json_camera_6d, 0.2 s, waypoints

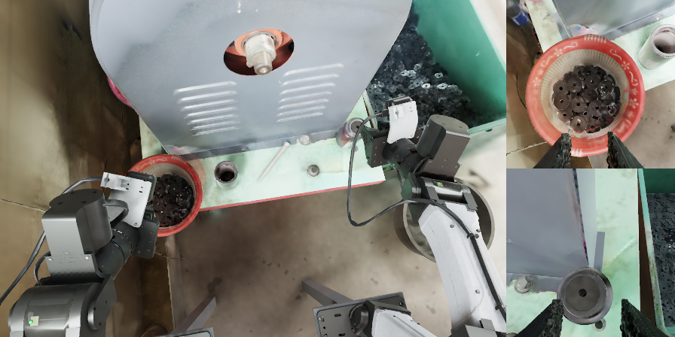R 258 -86 701, -23 -55 80, 96 -24 12, 39. L -195 71 569, 4 -33 94, 97 23 4, 26. Camera 801, 0 -25 -97
{"right": {"position": [0.258, -0.086, 0.701], "rotation": [-0.126, -0.799, -0.588, 0.965, -0.237, 0.116], "gripper": 0.039}, "left": {"position": [-0.195, 0.071, 0.569], "rotation": [0.230, -0.916, -0.330, 0.972, 0.229, 0.042], "gripper": 0.026}}

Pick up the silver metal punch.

{"right": {"position": [0.265, -0.071, 0.691], "rotation": [-0.213, -0.715, -0.666, 0.908, -0.397, 0.135], "gripper": 0.039}, "left": {"position": [-0.167, 0.056, 0.593], "rotation": [0.268, -0.910, -0.317, 0.963, 0.256, 0.077], "gripper": 0.025}}
